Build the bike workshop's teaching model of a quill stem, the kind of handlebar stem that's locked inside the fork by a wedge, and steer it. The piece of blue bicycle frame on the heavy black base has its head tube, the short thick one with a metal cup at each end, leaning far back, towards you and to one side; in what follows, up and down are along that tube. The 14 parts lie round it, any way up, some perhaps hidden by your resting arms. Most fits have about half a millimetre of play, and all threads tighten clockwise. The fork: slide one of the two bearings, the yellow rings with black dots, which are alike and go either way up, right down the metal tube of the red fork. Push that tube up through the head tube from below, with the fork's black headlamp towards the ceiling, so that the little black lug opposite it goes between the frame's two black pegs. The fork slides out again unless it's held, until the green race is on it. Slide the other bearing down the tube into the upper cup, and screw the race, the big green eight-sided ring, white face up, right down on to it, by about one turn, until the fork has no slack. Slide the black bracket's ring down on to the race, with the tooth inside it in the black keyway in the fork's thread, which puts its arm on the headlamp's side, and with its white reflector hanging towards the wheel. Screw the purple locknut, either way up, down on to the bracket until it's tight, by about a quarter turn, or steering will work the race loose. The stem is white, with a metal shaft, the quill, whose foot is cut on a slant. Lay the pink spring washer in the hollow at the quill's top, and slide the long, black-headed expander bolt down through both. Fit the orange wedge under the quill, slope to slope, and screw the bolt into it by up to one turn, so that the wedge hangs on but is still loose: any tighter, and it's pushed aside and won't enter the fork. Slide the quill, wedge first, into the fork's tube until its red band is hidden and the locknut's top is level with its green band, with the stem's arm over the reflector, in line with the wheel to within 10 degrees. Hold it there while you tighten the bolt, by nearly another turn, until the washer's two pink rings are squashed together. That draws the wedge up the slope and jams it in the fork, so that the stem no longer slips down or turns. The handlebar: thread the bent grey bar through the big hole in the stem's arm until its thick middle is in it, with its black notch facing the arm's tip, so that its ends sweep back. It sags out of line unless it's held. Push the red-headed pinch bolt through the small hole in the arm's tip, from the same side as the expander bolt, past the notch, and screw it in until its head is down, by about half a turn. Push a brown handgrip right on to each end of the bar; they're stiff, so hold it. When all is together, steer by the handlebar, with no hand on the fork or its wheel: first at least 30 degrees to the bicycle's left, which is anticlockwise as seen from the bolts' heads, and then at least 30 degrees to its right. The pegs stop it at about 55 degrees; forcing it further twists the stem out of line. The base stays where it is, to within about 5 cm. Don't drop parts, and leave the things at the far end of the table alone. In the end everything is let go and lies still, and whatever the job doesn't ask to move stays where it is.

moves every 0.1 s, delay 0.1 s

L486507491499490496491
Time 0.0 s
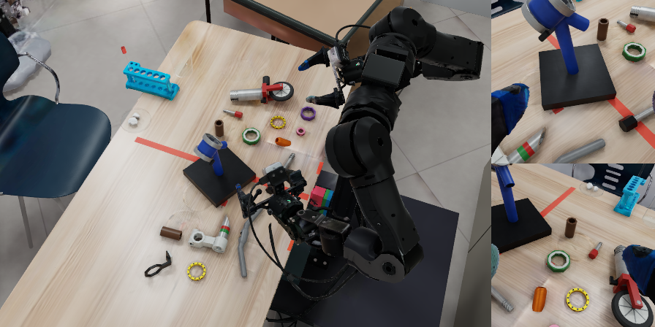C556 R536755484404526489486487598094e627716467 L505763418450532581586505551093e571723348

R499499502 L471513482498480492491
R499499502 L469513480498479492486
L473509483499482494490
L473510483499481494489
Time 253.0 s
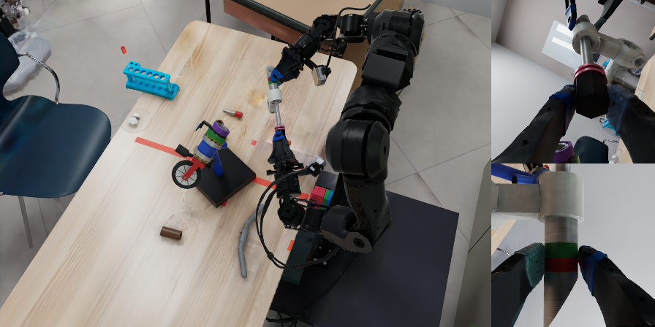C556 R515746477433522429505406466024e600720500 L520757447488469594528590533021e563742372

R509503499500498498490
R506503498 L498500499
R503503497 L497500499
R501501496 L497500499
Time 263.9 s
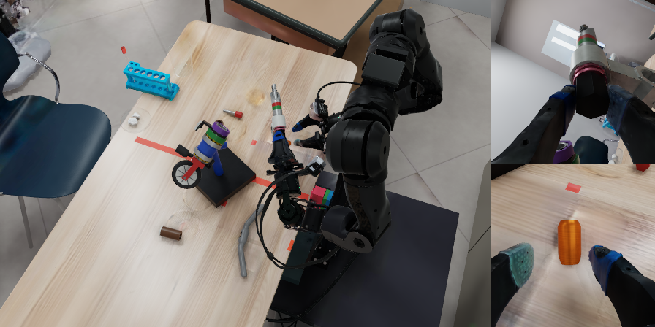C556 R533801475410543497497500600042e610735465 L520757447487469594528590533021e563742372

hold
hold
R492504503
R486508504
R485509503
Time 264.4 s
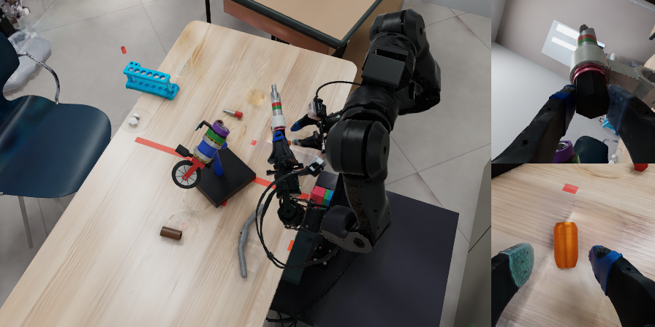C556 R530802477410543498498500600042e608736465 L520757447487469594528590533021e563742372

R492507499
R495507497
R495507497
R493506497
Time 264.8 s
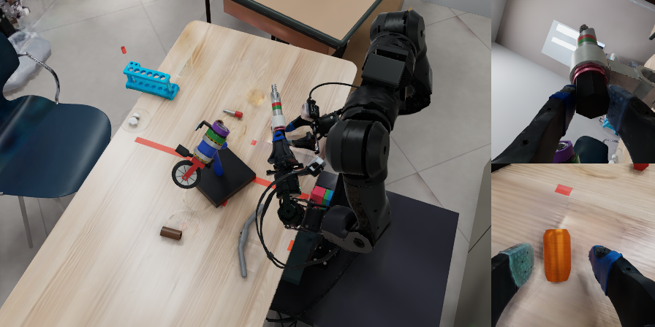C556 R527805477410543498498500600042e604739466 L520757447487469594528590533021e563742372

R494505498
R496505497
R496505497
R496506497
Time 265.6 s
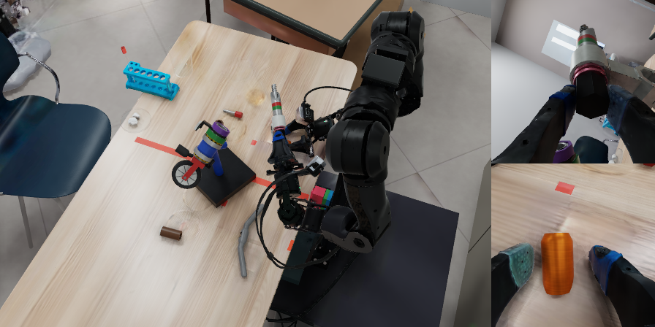C556 R524808477410543498497500600027e599741466 L520757447487469594528590533021e563742372

R500500497500499500473
R500500497500499500477
R501501498500500500477
R501501499500500500477
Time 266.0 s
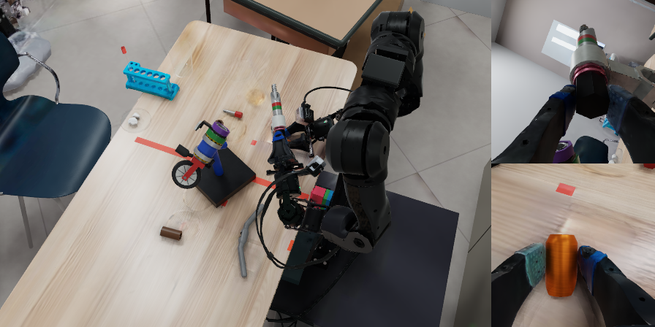C556 R524808477410543497497500600024e599741466 L520757447487469594528590533021e563742372

hold
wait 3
R500486501 L497492507506502489490
R499472502 L493484513511504478490
R493466518498505503490 L491482517512504475490
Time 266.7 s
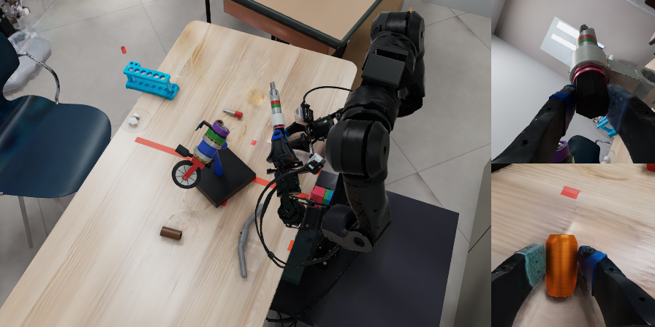C556 R524803475410544497497501600024e601740465 L519754449484464592544581539021e563742374

R487468533496510505490 L490484516512504475490
R483473541496512504490 L490485517512504475490e494503508
R481476542496512503490 L489486518512504475490e492503507
R479476544495512502490 L491488519511506475490
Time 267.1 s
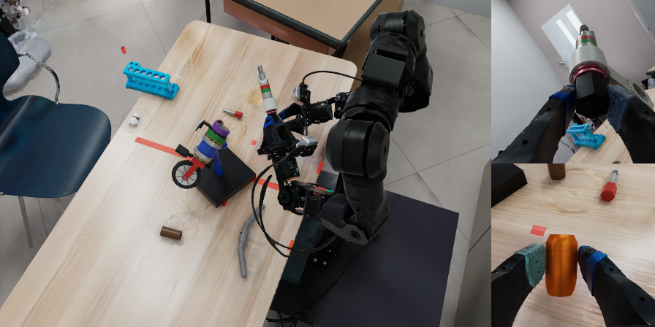C556 R519794489409541508512508599024e603739466 L514748456473457586572550548021e563744379

R478475543494512502490 L489488519511505475490
R478474543493512502490 L489488519511505475490
R478474542492513501490 L488488519512505475490e494502510
R477473541490513501490 L488488519512504475490e492502509
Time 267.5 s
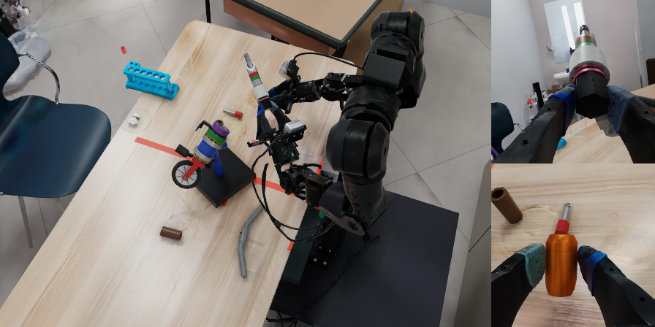C556 R512788503411543517527519594024e598741468 L509744462461456581586515549021e563744384

R475472540488513502490 L490490520511506476490
R473471538486512502490 L489490519511505475490
R472470536485511501490 L487489518512505475490
R468469530483510502490 L486490516512504476490e493501511
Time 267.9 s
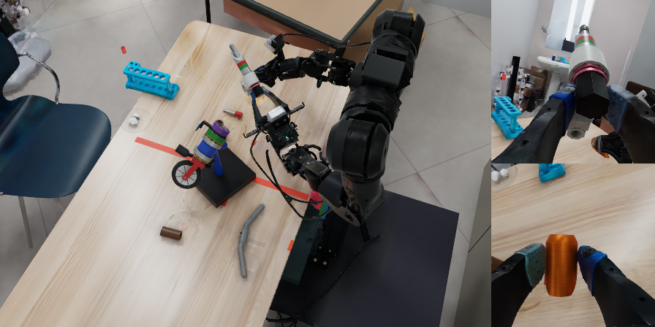C556 R500777518416549524545539581024e586742473 L504741471449461577585467541021e562745389

R466469525481509503490 L486492516511504476490e488502508
R463469516480506504490 L489492518510506477490
R462468511481504504490 L487491518512505476490
R462468504482501505490 L488484519514504476490
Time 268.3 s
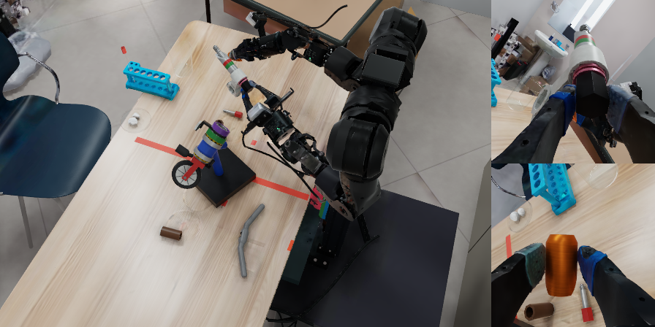C556 R486766524416552517550560562024e572741479 L499743473440471574573442536021e560745392

R500500500500500500490 L500500500500500500490
R500500500500500500490 L500500500500500500490
R499504497495500498490 L495499502502500496490
R491487503498500503490 L498499500
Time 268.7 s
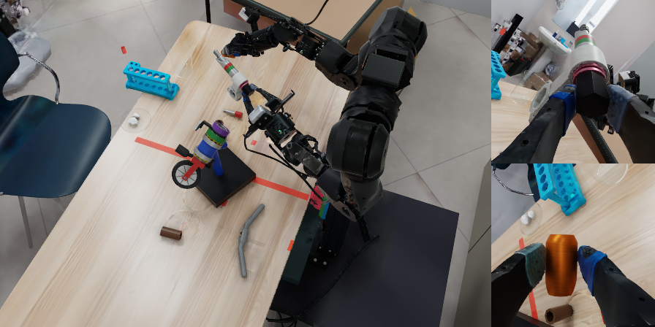C556 R483764524417553514551564557024e567739481 L498746473438475574569437536021e561745391

R497494502 L500498501
L501498501
L501498501
L500498501
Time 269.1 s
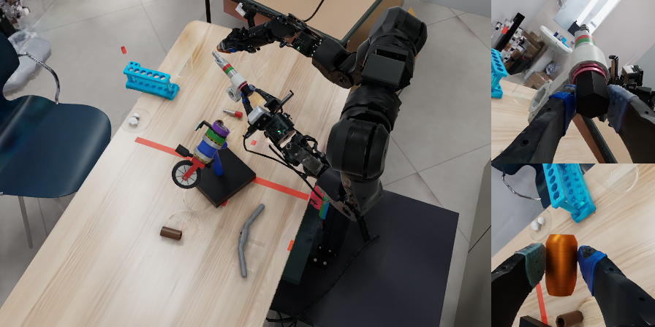C556 R482763525416552514550565557024e566738481 L498745473438475574569437536021e561745391

hold
hold
L500498501
hold
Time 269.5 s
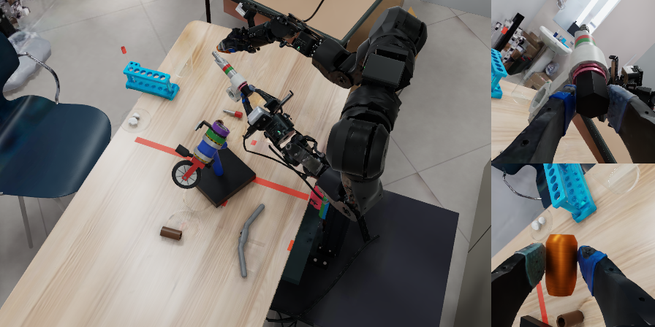C556 R482763524416552514550565557024e564738482 L498746473438474574569437536021e561745392

R491493501498500501490 L487496498502500497490
R481487503495500502490 L475493495504501493490
R474481502494499504490 L473491497506501489490
R475481500494498503490 L478493500507502487490e481503497
R476483496494498502490 L489496506507502485490e483502497
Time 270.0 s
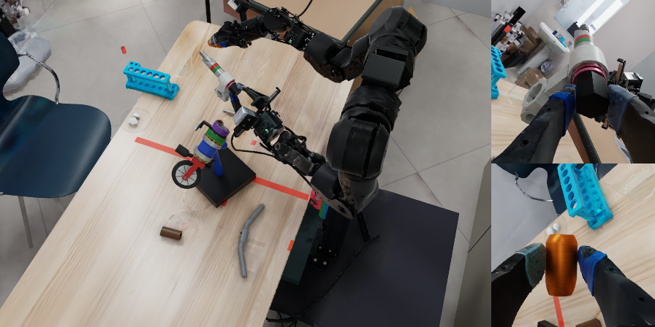C556 R474758525414550509547570553024e559735484 L490743472435477573560425530021e558745393

R476481494494498502490 L498497510505504486490
R477481492494496502490 L502498512507504485490
R478481489494495503490 L500497512508503485490
R479480488494496503490 L499498511508503484490e490500502
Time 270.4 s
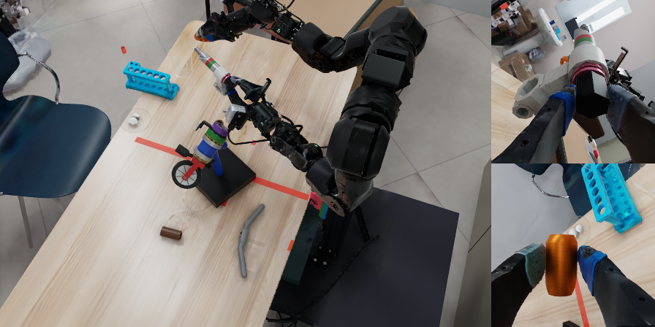C556 R465750523412548501542577548024e551728486 L488742477433485573539410517021e554745395

R479480486494495502490 L500498512507503484490e487501500
R481481486495495502490 L501497512506504487490
R485483488497496502490 L500499508505503489490
R489488489497496501490 L500500506504502490490
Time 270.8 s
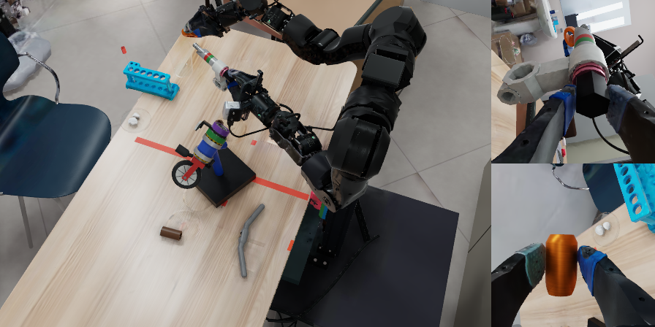C556 R459743519411545493537581546024e546724487 L487741481433491574521402507021e552745397

R492490489497497501490 L502499505502501495490
R495492490 L502498502
R497493490499498500490 L502499501
R497493492499498501490 Le492501495
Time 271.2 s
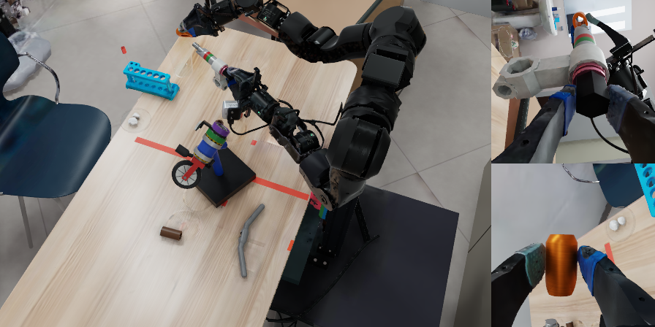C556 R456739515411544488535583545024e544722486 L487741482433493574514401504021e550745397

R500497493 Le492501494
R503499492 L501502500499502502490
R505500493 L500503498
R504501494 L500503498
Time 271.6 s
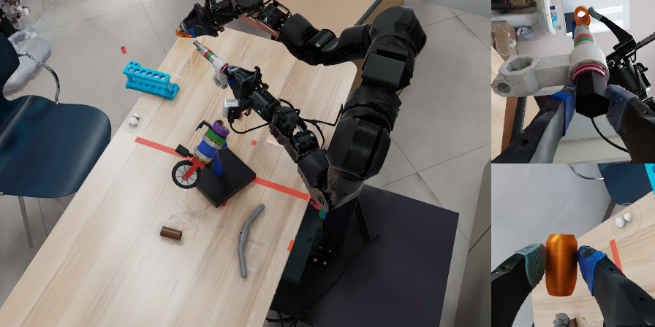C556 R457738512411543487534583545024e545724485 L487740483433492574515401503021e549745397

R502499497 L500502499
hold
hold
hold
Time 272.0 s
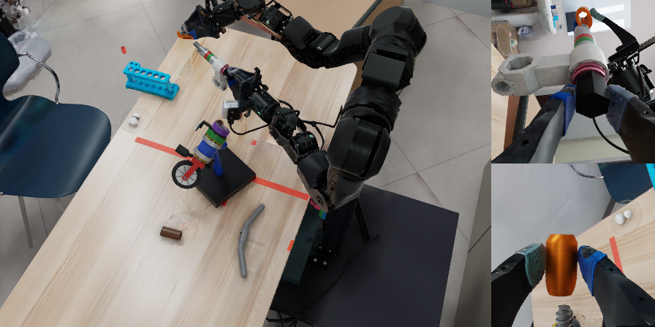C556 R457738512411543487534583545024e545725485 L488741482434493574515401503021e548745396

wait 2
R502501498
R504502496500499499490
R504502496
R504501497
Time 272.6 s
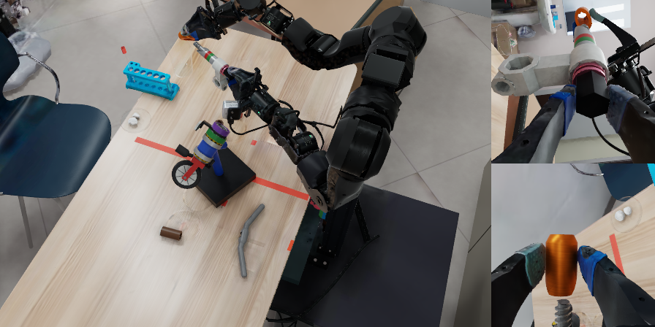C556 R458738511411544487534583544024e546726484 L488741482434493575515401503021e548745396

R504501496500499500490
R503502497
hold
hold
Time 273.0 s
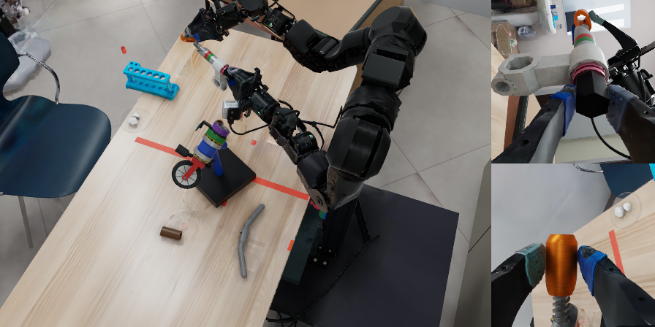C556 R460739509411544486534583545024e547727484 L488741482434493575515401503021e548745396

hold
hold
R500499502
R501498503
R501499502
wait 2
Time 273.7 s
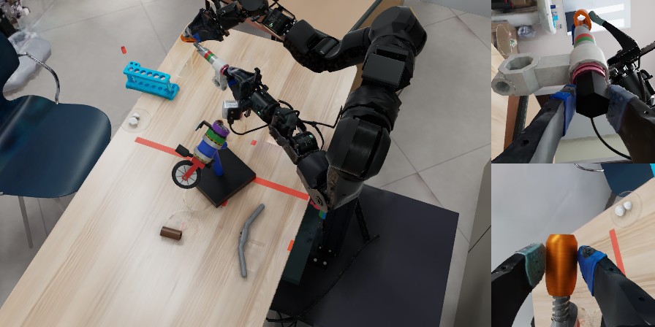C556 R460739509411544485534583545024e547727484 L488741482434493575515401503021e548745396

R501500501
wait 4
R502499503
R503498504
R503498503
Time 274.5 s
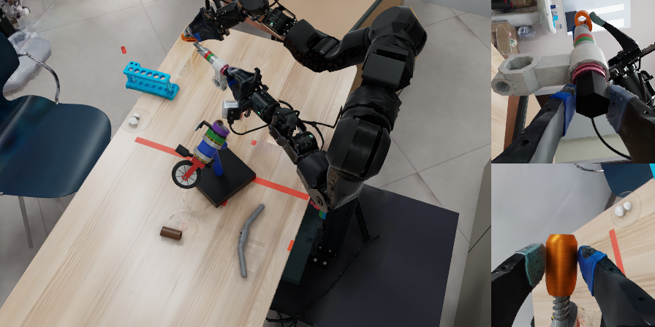C556 R460739510411544485534583545024e547727484 L488741482434493575515401503021e548745396

hold
hold
hold
hold
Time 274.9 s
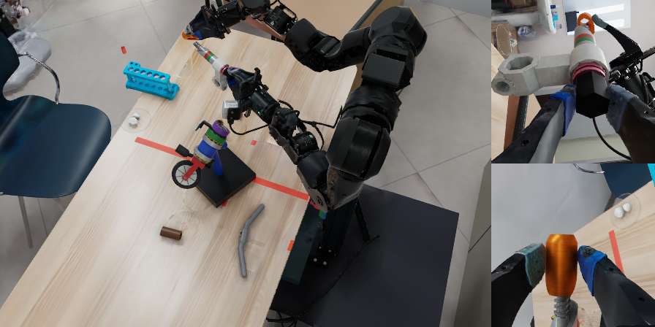C556 R461738510411544485533583545024e548727484 L488741482434493575515401503021e548745396

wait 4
R500501499
R501501498
R502501497
R503500496
R503500495
R503500494
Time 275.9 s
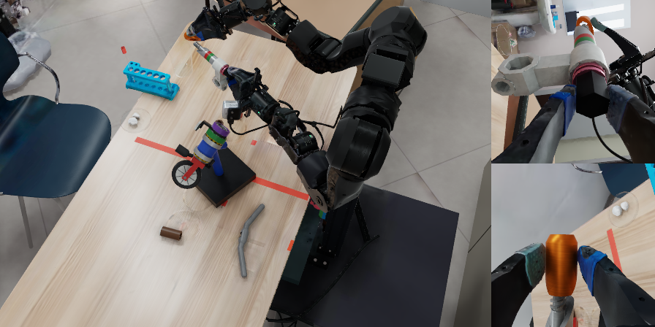C556 R462738510411544486534583545024e549729484 L488741482434493575515401503021e548745396

R504501494
R504501493
R502500495
R502500495
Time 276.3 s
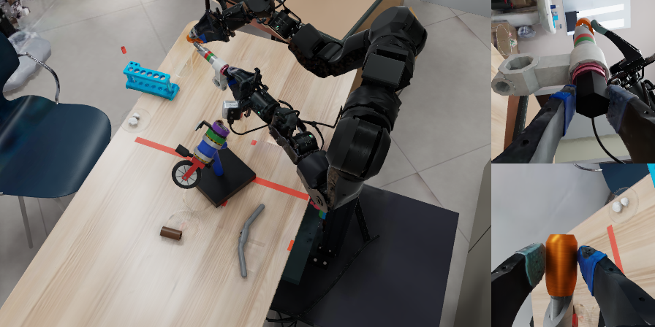C556 R464739508411544486534583545024e550731482 L488741482434493575515401503021e548745396

R503500495
R503501494
R503501494
R503501495
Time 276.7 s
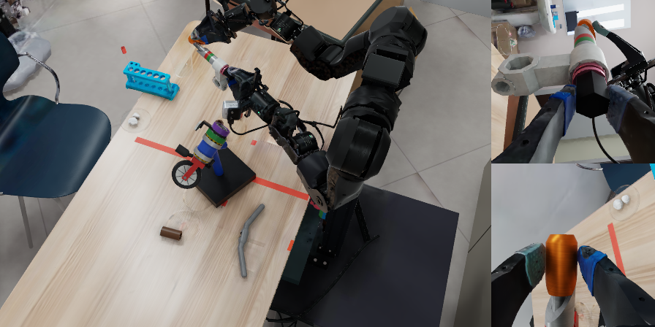C556 R465738507411544486534583545024e552732481 L488741482434493575514401503021e548745396

R503501494
R503502493
R500500500500500500490
R500500500
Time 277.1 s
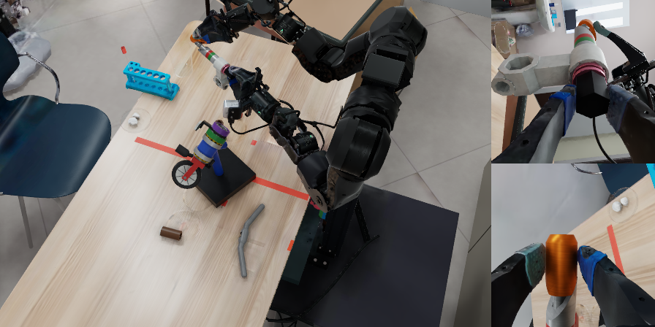C556 R466738507411543488534583545024e552733481 L488740483434492575515401503021e548745396

hold
R500501498
R500501498
R500501498505500495490
R500501498510501490490
R500500497512500488490 L498499499
R500500496512500488490 L499499499
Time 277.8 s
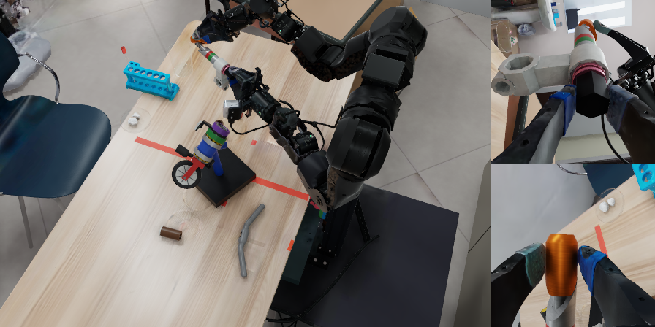C556 R466738507416554495544574552024e552732481 L488741483434493575515401503021e548745396

R500500500500500500490
R500500500500500500490
R502504502502501497490
R500501500502500498490
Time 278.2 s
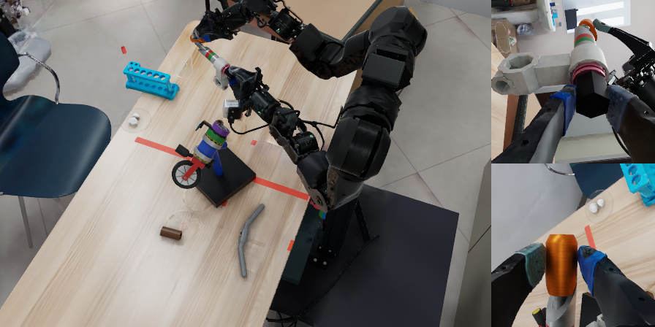C556 R466738507417556497546571554024e551731482 L488741483435493575515401503021e548745396

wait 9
L499500501
hold
R500501500504500496490 L498500501487499513490
R500500500507501493490 L498501501475497526490
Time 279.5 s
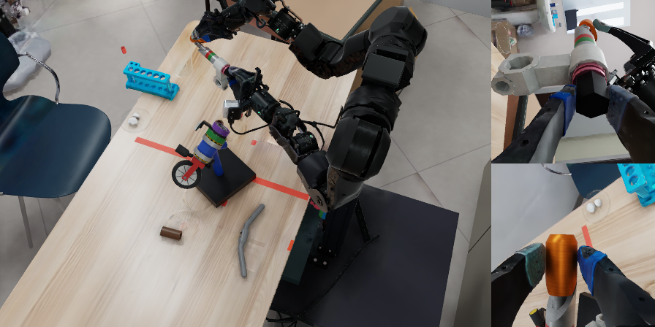C556 R466738508419558499548569555024e551731483 L488741483434493575518402507021e547745396

R500500497508500492490 L497498500471497531490
R499499497508500492490 L499498501471498530490e470496489
R498497500509500493490 L506498506471501530490e468494491
R497494501509500494490 L506499506470501531490
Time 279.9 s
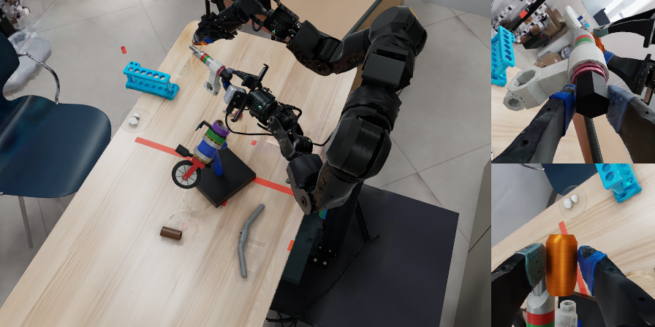C556 R467740507428569507557553562024e549728484 L486741482431496572556434550021e537744392

R498497500508501493490 L504500505470500530490
R497498499508501493490e490494496 L504500505470500530490
R497497499508500493490e489494495 L503500504470500530490
R496497496507499494490 L503501503470499530490
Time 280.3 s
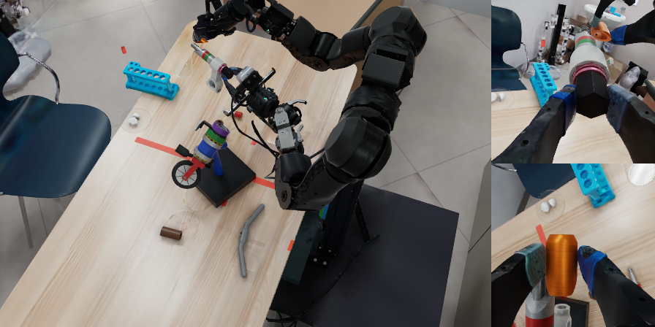C556 R468740509437576518565538566024e546726485 L485741482431497572572491569021e527741391

R496497496508499494490 L503501503469499530490e486492502
R496498496508500493490 L503501503469499530490e491494503
R496499495508500492490 L501501501471497529490
R496498496508499493490 L501500501471497530490
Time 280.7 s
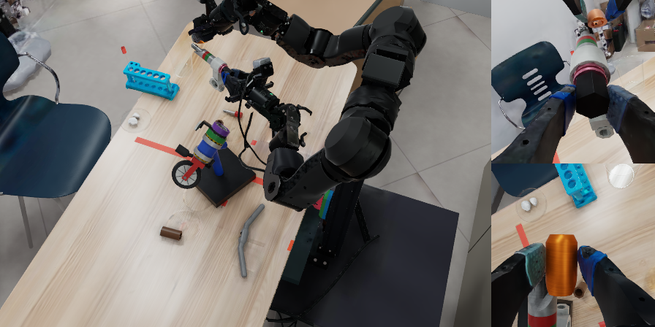C556 R468739509447580527569522569024e543723484 L486741483430499571561551561021e520737392

R496498497508499493490 L500499500471497531490e493494504
R497499497508500493490e489493491 L499499501471498531490e500500503
R497500495507499492490e488493489 L498500499472496529490
R496500494506499492490 L499500499472495529490
